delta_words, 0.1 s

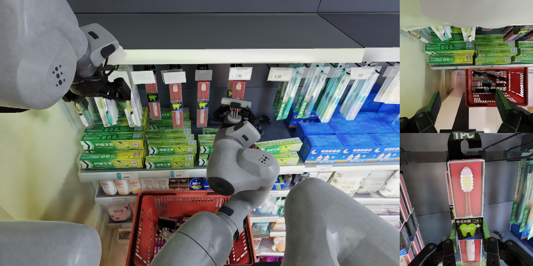R 133 473 656, 23 -1 97, 97 -1 -23, 40. L -237 356 485, -3 89 46, 100 0 6, 88. Camera 733, 1 68 73, 100 -1 0

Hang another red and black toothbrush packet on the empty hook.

R left 2 down 6 away 5 tipnear 1 tipleft 1 close 40
